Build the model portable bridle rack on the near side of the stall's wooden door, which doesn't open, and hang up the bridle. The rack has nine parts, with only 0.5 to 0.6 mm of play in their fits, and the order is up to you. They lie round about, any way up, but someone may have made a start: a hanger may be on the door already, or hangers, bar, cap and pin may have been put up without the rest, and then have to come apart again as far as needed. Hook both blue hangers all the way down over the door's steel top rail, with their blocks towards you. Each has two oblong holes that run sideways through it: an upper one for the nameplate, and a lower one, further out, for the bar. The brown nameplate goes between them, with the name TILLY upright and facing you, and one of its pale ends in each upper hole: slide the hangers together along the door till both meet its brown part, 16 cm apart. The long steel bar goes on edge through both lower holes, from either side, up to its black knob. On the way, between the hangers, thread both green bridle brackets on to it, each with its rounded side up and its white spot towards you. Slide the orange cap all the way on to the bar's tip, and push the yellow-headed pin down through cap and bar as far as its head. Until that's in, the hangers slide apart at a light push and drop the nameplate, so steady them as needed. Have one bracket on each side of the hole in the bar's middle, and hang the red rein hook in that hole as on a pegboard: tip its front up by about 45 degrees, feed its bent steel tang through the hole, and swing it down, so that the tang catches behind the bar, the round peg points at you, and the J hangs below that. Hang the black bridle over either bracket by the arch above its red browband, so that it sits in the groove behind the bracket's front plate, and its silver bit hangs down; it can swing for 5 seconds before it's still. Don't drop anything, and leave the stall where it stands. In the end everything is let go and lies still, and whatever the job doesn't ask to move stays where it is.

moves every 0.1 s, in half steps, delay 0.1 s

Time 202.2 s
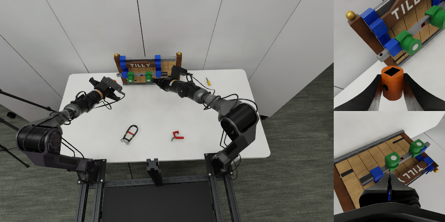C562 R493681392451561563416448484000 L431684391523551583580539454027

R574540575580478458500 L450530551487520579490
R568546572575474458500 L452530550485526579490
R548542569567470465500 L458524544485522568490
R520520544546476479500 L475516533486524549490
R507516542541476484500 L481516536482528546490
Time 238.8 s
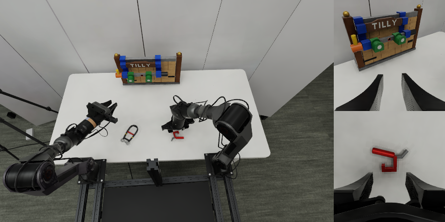C562 R513721342499600501404499471056 L437680359546526585588494453025

R506502499497500495500 L497478502508498498500
R505502497 L499478503508498498500
R506502499 L499480503507498496500
R505502497 L497484504505500497500
R503502498 L499488503
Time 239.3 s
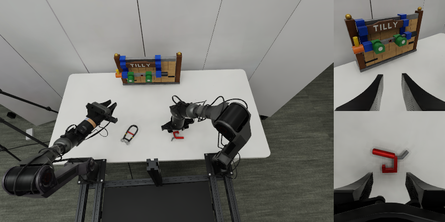C562 R514721341501600500404501471056 L436679359545525586589495454025

L501488502
L501490502
L501494502
L501496502
hold
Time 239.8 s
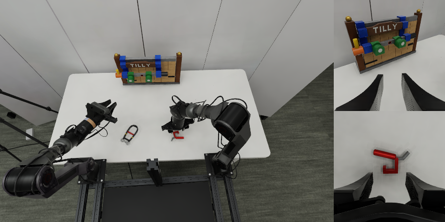C562 R514721341502600500404502471056 L436678359546523586588494454025

hold
hold
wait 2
R500514500
R501526502
R501544502
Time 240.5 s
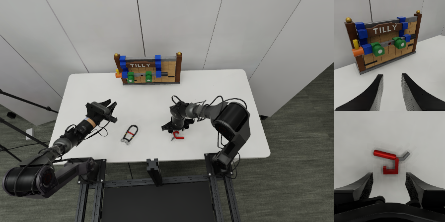C562 R514722341502600499404502471056 L437677359546523586588494454025

R501556502
R498550501
R498538501
R498522501
R499512503
